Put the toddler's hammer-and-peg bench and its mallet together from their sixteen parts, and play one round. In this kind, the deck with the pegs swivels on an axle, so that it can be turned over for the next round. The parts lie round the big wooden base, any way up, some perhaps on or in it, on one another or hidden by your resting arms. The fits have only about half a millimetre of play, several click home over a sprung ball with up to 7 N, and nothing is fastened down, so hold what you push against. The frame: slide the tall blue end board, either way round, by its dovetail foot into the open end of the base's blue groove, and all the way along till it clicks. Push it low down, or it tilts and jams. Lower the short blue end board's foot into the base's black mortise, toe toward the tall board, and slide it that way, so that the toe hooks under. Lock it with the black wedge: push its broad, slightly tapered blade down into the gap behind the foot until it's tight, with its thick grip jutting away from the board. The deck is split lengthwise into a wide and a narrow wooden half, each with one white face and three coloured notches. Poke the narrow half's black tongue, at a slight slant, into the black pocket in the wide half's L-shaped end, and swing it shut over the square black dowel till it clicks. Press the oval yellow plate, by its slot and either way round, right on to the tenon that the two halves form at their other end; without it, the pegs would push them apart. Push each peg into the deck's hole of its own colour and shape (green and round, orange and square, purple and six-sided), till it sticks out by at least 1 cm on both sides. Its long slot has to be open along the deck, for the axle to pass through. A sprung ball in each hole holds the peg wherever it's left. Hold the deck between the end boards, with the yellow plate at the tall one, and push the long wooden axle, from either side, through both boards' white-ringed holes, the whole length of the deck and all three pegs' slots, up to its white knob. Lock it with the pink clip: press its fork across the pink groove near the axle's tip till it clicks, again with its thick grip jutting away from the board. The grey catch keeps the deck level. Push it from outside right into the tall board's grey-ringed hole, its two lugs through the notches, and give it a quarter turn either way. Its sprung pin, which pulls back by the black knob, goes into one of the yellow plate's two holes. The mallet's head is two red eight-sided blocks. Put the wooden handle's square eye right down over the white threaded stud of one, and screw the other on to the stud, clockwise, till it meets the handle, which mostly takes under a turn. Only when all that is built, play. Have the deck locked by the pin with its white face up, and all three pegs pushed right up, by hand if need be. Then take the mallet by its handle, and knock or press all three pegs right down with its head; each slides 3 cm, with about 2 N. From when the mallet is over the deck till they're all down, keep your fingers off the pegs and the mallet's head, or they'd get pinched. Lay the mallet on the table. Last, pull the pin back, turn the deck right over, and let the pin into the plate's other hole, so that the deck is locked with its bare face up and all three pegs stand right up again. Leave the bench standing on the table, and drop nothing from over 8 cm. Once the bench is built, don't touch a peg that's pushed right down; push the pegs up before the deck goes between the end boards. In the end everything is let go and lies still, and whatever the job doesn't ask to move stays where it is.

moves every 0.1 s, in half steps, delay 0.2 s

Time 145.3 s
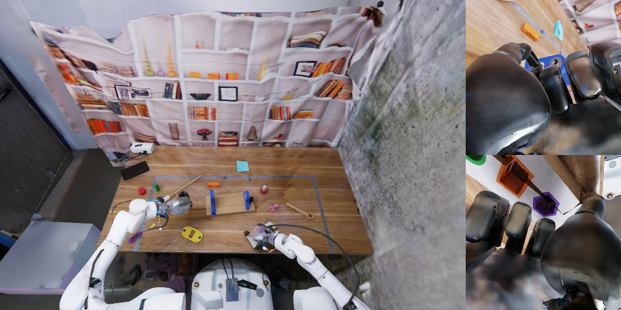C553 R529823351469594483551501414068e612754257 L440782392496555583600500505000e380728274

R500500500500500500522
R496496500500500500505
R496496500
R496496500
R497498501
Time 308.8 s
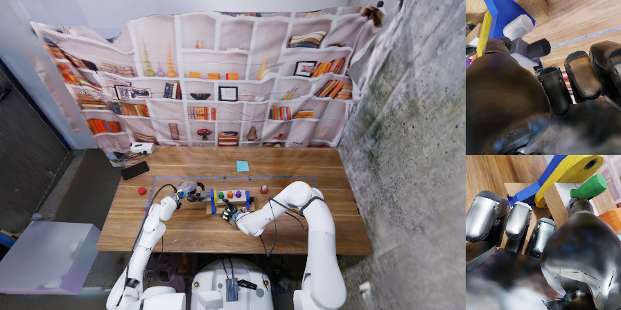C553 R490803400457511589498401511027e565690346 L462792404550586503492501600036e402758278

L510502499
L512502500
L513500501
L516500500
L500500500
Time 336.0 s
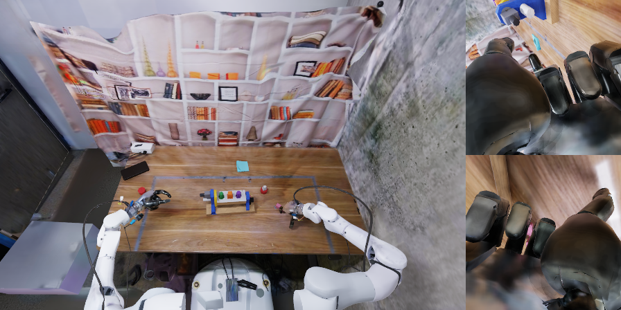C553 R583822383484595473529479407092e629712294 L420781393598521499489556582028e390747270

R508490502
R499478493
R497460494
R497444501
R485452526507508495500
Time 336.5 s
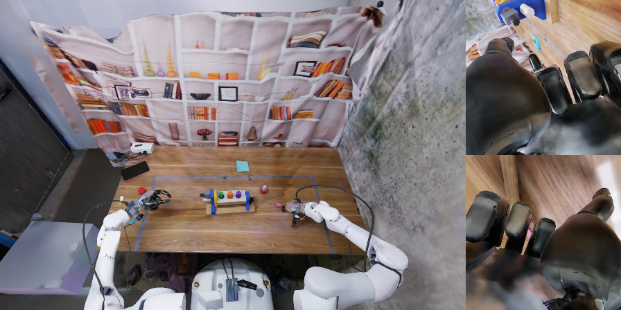C553 R585820383485595474527479406092e629711294 L420781393598521499489556582028e390747270

R472466546515516490500
R453478556518518487460
R447484553518516489460
R462492531510510494471
R469494526507510495491
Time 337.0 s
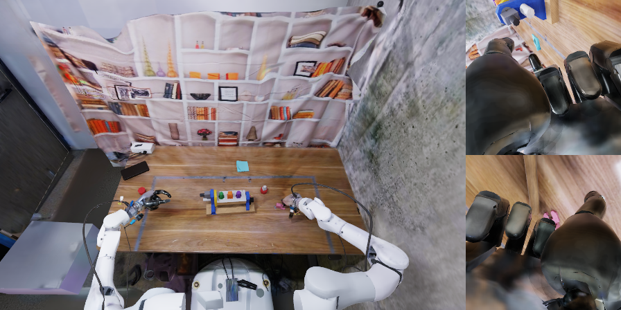C553 R580812393491599486513488402050e628711296 L420781393598521499489556582028e390747270

R476494530508512493500
R467494530510508494500e481512538
R473498519506506497500e485508531
R480498519505506496500
R485496519506506497500
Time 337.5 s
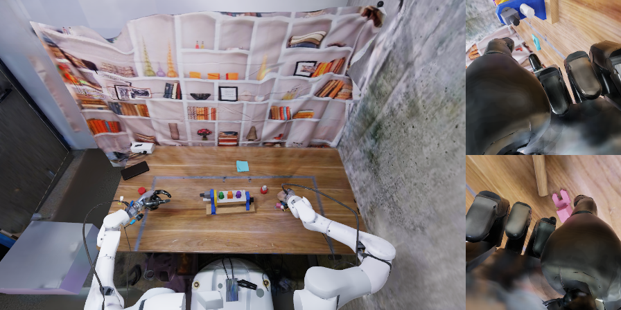C553 R574811399495600493504494400040e624716303 L420781393598521499489556582028e390747270

R486500517506504497500
R489502512504504497500
R489504512502504497500
R490502513504504497500
R491502511504504497500
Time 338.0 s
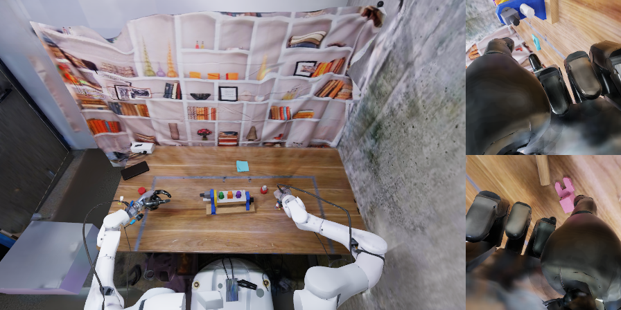C553 R571811402498600497500497400040e621718308 L420781393598521499489556582028e390747270

R497502505
hold
hold
hold
hold
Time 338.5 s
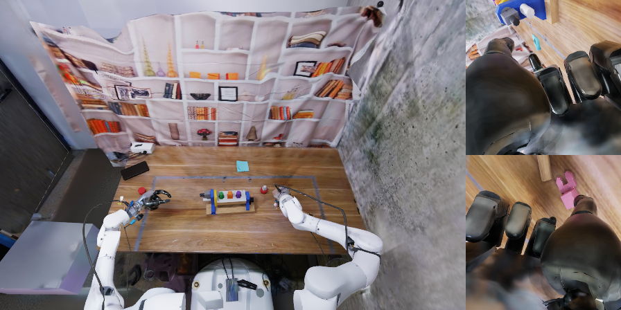C553 R570811404499600499498499400040e621719308 L420781393598521499489556582028e390747270

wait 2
R504504500503506515500
R511508501504510530500
R522506501507514533500
R523504504507514533500
R524506502507514533500
R526506503507514533500
R526508503507516533500
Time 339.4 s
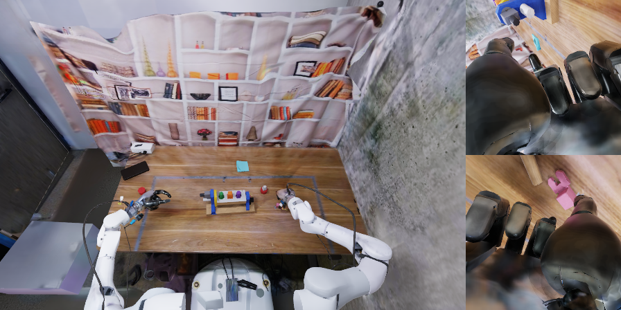C553 R572814403470595504488501401040e624718301 L420781393598521499489556582028e390747270

R524508502507514533500
R512518502504508518500
R503526504
R486524504
R485520503
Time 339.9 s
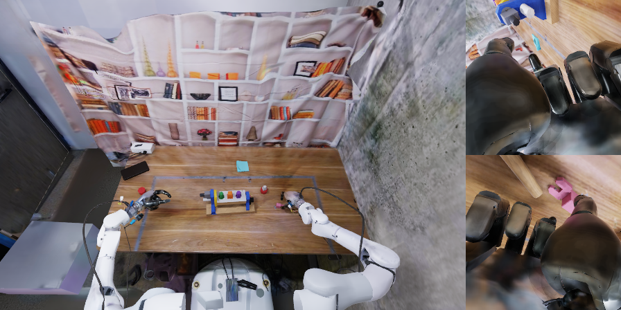C553 R575817404452587511479501402040e627718296 L420781393598521499489556582028e390747270

R492516502
R492514502
R495510502
R495510502
R494510503
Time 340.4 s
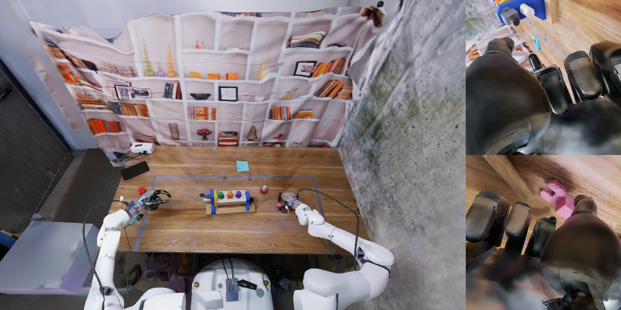C553 R572822404451587511479500402040e625721298 L420781393598521499489556582028e390747270

R492512502
R495508502
R497502501502500501460
R501500503502500501460
R500500500500500500484
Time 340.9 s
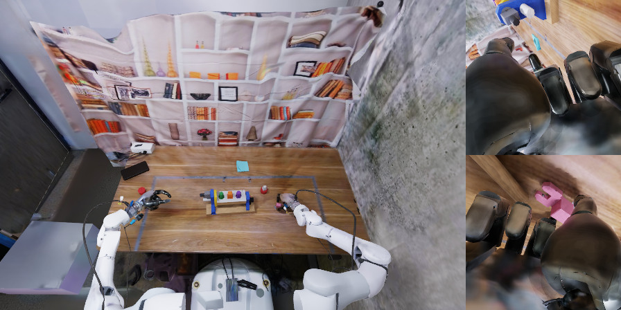C553 R571824405451587511479501402018e624722299 L420781393598521499489556582028e390747270

R502498501500500500484
R500498500500500500484
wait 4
R500476500
R501452503
R482442513496500516490
R464446519490498531490
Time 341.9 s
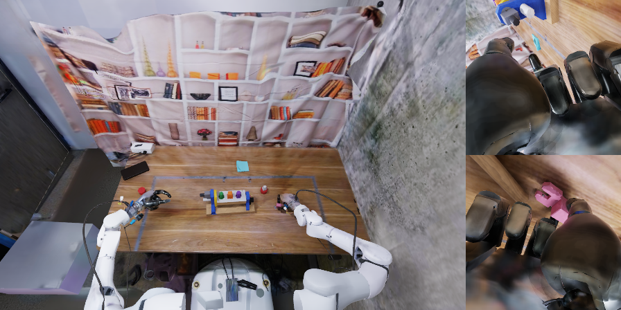C553 R571820404451587510479500402018e625721299 L420781393598521499489556582028e390747270

R462452522489496535490
R469456526490498534490
R468460525489500535490
R467462523489500535490
R469464522491500536490
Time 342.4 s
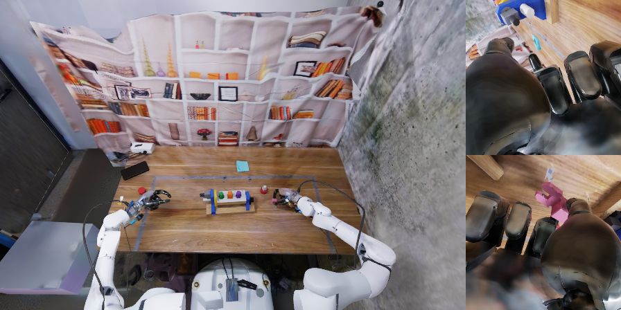C553 R561810407427568500484482403018e625719300 L420781393598521499489556582028e390747270

R468466521491500536490
R470470517491502536490
R471474516490502538490
R472478514493502537490
R472480514493502537490
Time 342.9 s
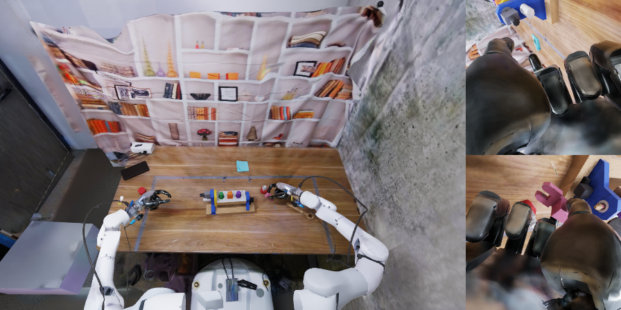C553 R552801410409540495491469405018e621723304 L420781393598521499489556582028e390747270

R471480511493504537490
R471480511493506537490
R470480508493506537490
R470482508493506537490
R469482510493508537490
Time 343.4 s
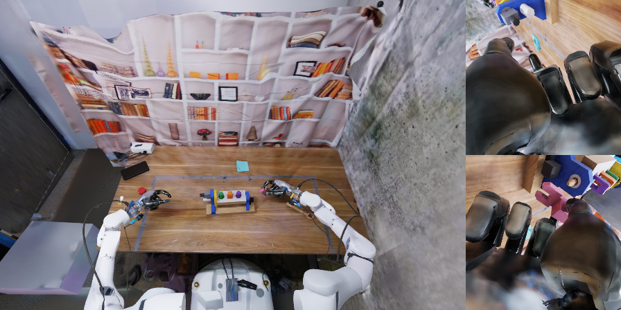C553 R544793413400507497500462407018e615731307 L420781393598521499489556582028e390747270

R467482509495508538490
R467482507496510537490
R468484508496512537490
R469486506495512534490
R471492502495510529490
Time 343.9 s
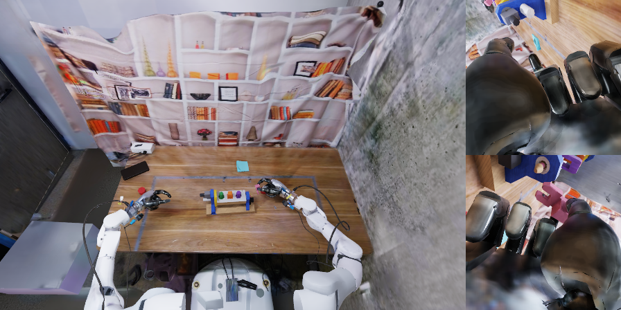C553 R537787416404474506506459409018e608741308 L420781393598521499489556582028e390747270

R477494501498508524490
R486506497499506513490
R492514493499502506490
R496516495
R496514495499502502490
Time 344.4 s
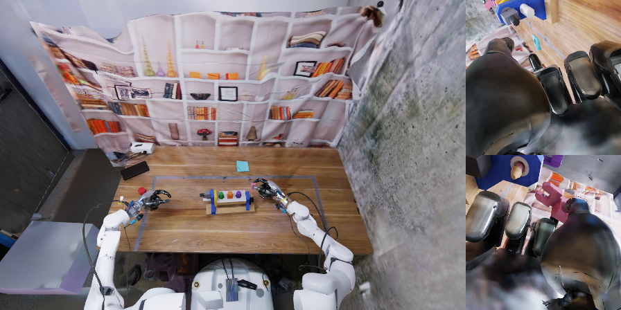C553 R532786416410458512508458409018e603747307 L420781393598521499489556582028e390747270

R494514494501502503490
R496514495
R497508498
hold
hold
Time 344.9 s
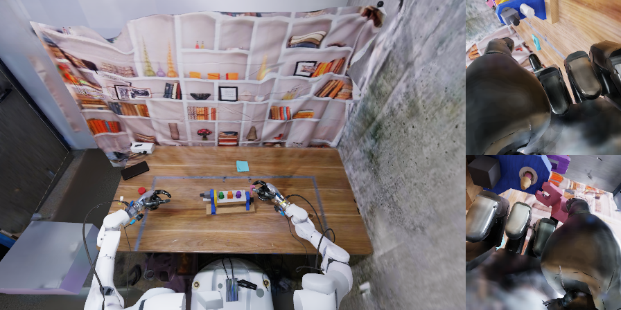C553 R531789415410457512508458409018e601750307 L420781393598521499489556582028e390747270

hold
R498506499499502502490
R497510498499504502490
R497510496
R497506496
R497502498
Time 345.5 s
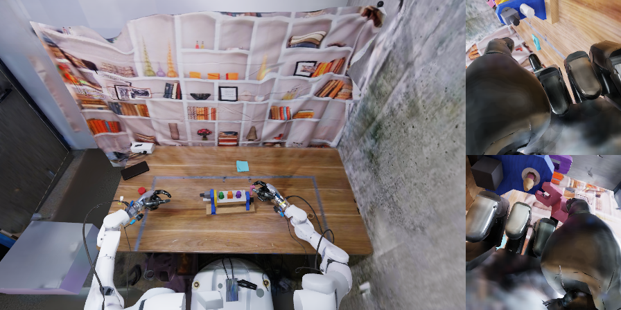C553 R531790415411456514506458409018e600750306 L420781393598521499489556582028e390747270

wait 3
R498504499
R497506496
R498510495
R498510495
R500510496
R500510496
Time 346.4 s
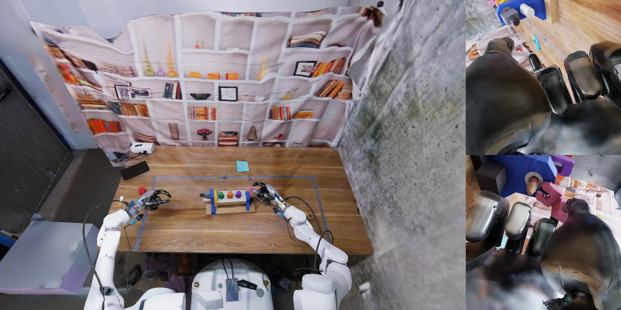C553 R531791414411456514506458409018e599751306 L420781393598521499489556582028e390747270

R500510496
R500510496
R499514493
R500518491
R499514493
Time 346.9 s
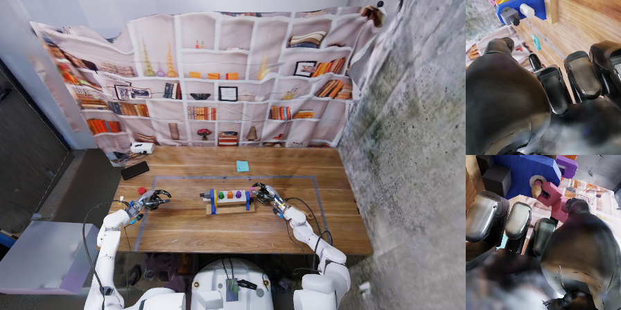C553 R531793414411456514506459409018e598752306 L420781393598521499489556582028e390747270

R500500500500500500490
hold
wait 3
R501494503
R500488504
R501480507
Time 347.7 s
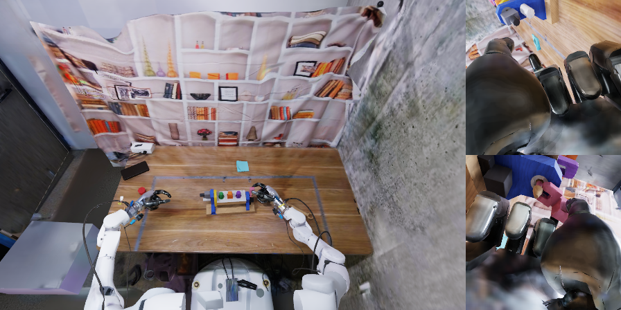C553 R531793414411456514506459409018e598752306 L420781393598521499489556582028e390747270

R500476512
R501482510
R502490505
R503494504
R503496504
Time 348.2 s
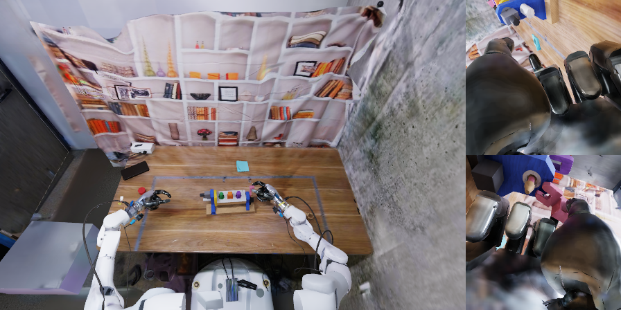C553 R530790414411456514506459409018e600751306 L420781393598521499489556582028e390747270

R503496504
R503496504
R503498504
hold
hold
hold
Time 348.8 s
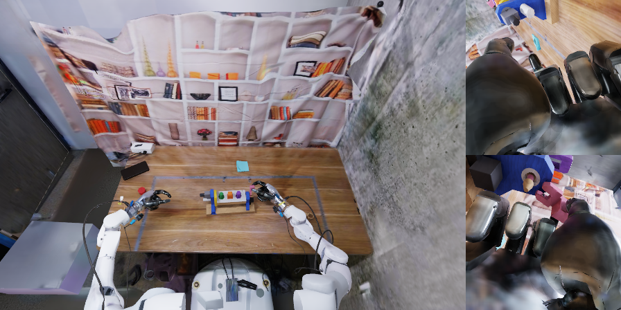C553 R531790415411456514506459409018e600751306 L420781393598521499489556582028e390747270

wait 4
R497502496498500499490
R498506492497500498490
R499506493
R499508493
R500506496
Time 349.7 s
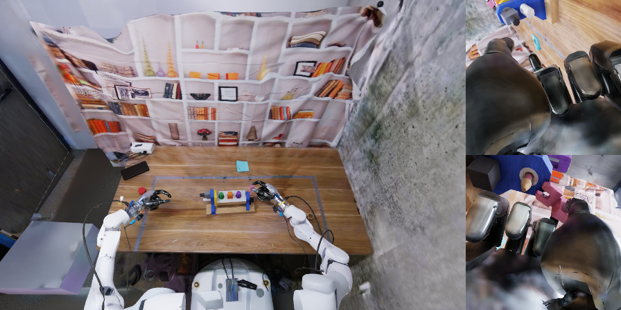C553 R531789415411456514506458409018e601750306 L420781393598521499489556582028e390747270

R500508496
R499508497
R499508497
R501506498
hold
hold
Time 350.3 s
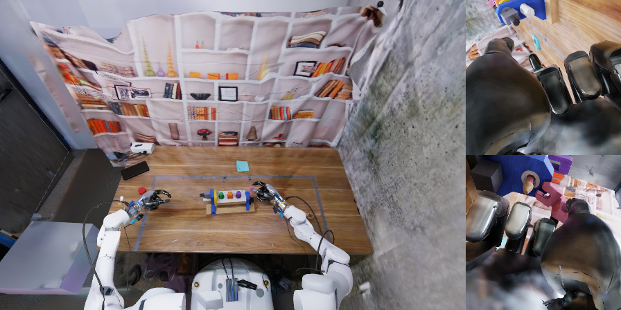C553 R531790414411457514506458410018e601750305 L420781393598521499489556582028e390747270

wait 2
R499502497
R499506497497500501490
R499508497
R501506498
R502506497
R500506496
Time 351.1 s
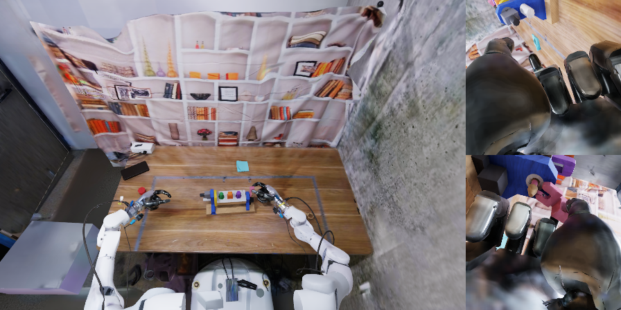C553 R531792414411457515506456410018e601751305 L420781393598521499489556582028e390747270

R500508496
R498512495
R499516493
R500500500
R500500500500500500490
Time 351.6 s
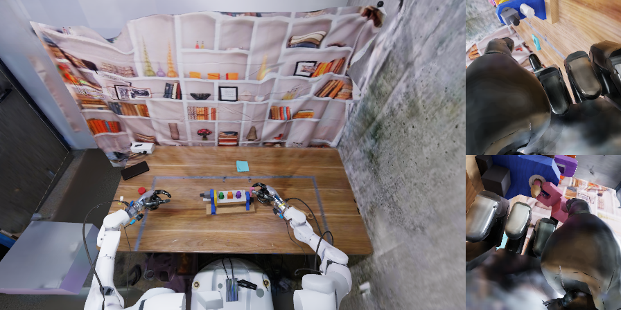C553 R531793414411456515505457410018e600751305 L420781393598521499489556582028e390747270

hold
hold
hold
hold
R499492502
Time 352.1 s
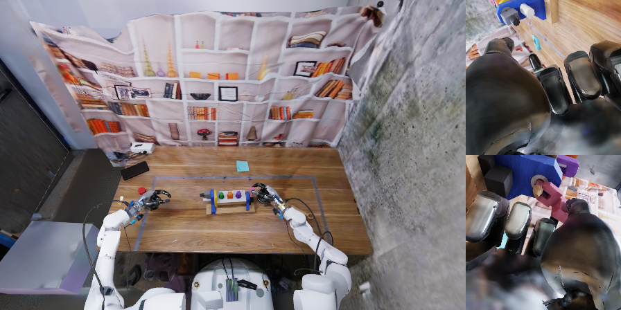C553 R531793414411456515505457410018e600751305 L420781393598521499489556582028e390747270

R499484506
R500480509
R502476513
R504482509
R503490506
R503496504
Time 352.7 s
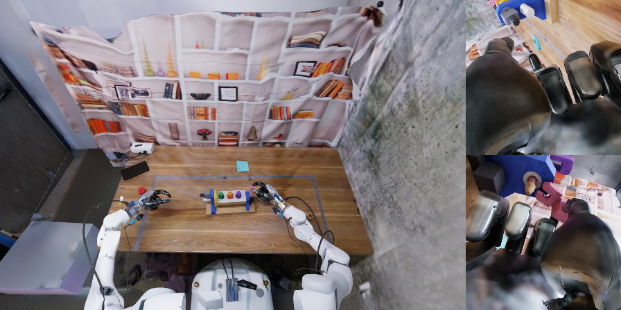C553 R530790415411456515506457410018e601750305 L420781393598521499489556582028e390747270

R503496504
R503496504
R503496504
R501498503
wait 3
R502504497500502500490
R504508493498504499490
R502508492
R499506493
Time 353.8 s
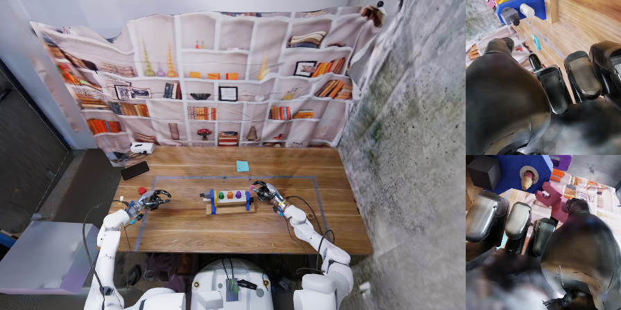C553 R531789415412456517504457410018e602750305 L420781393598521499489556582028e390747270

R497506496
R497506496
R499506497
R497506496
R497504496
R499504497
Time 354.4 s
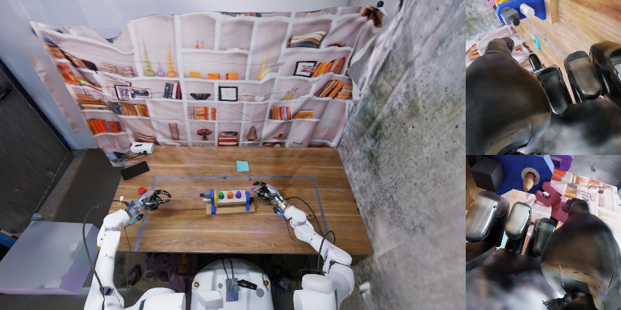C553 R531790415412457517504457410018e602750304 L420781393598521499489556582028e390747270

hold
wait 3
R499502497
R499504497
R500506496
R500508496503502499490
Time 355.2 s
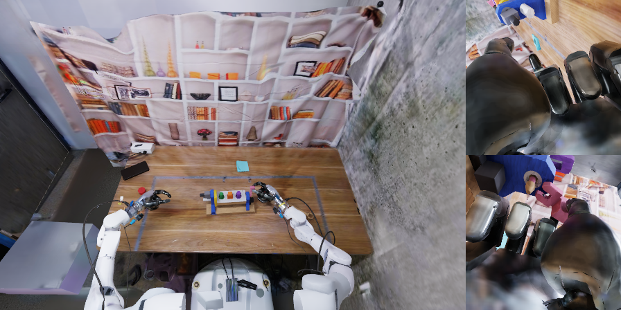C553 R531791414412457517504457410018e602750304 L420781393598521499489556582028e390747270

R500508496
R499510497
R499510497
R500510496
R499514493
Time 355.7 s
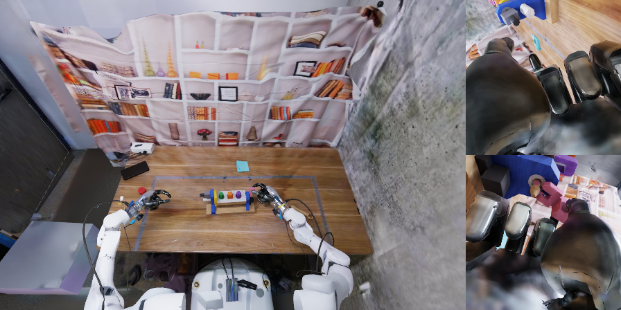C553 R531792413412457518503458409018e601751304 L420781393598521499489556582028e390747270

R500518491
R500500500500500500490
R500500500
hold
hold
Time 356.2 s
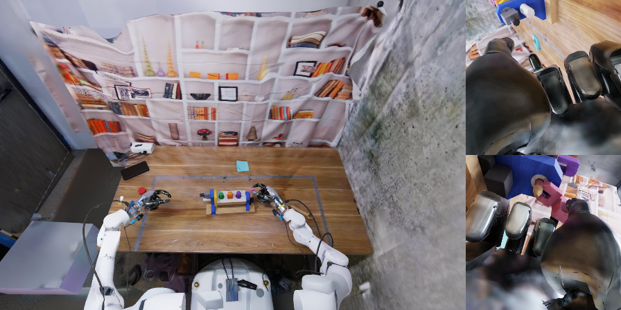C553 R531793413412456518503458409018e600752304 L420781393598521499489556582028e390747270

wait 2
R499494502
R500486504
R500480509
R500476512
R503482511
R503490506
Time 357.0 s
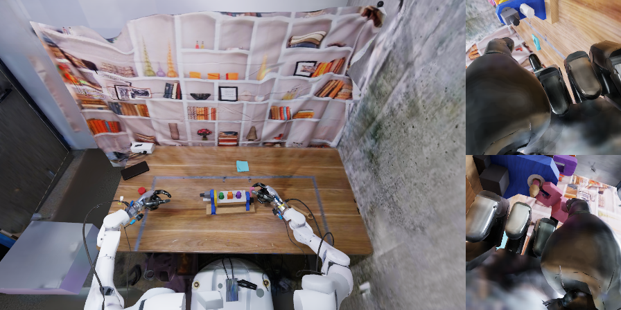C553 R531791414412456517503458409018e601751304 L420781393598521499489556582028e390747270

R503494504
R503496504
R503496504
R503498504
R502498501
